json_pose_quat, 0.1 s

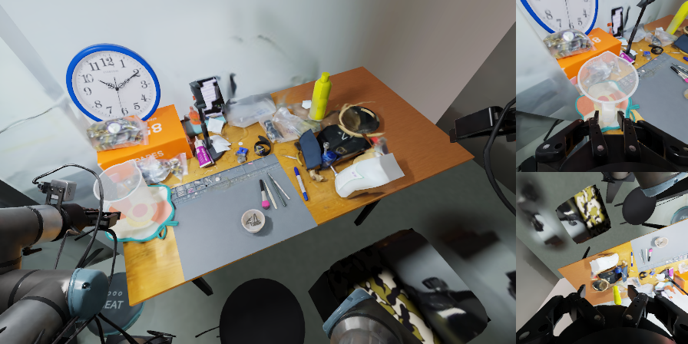R 375 -364 439, 48 -1 -88, -2 100 -2, 88. L 349 422 145, 52 -9 -85, -18 -98 0, 43. Camera 71 -4 750, 58 3 -82, 4 -100 -2
{"right": {"position": [0.375, -0.364, 0.439], "rotation": [0.247, -0.014, 0.969, -0.009], "gripper": 0.088}, "left": {"position": [0.349, 0.422, 0.145], "rotation": [0.023, 0.957, -0.087, 0.274], "gripper": 0.043}}

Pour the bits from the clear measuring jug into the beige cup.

{"left": {"position": [0.345, 0.423, 0.159], "rotation": [0.022, 0.958, -0.087, 0.271], "gripper": 0.083}}
